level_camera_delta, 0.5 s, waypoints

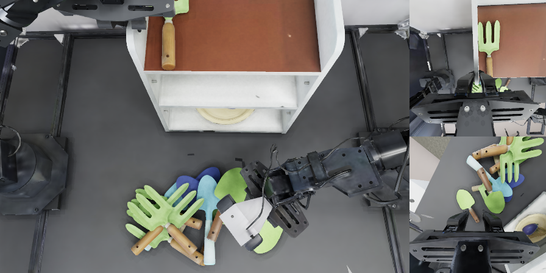R 101 665 61, -16 98 -12, -59 1 80, 37. L -120 394 311, -2 94 34, 100 2 -1, 11. Camera 791, -2 95 31, 100 2 0

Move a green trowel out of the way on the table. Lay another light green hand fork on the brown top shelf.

R421490472502568500501 L500500500500500500489
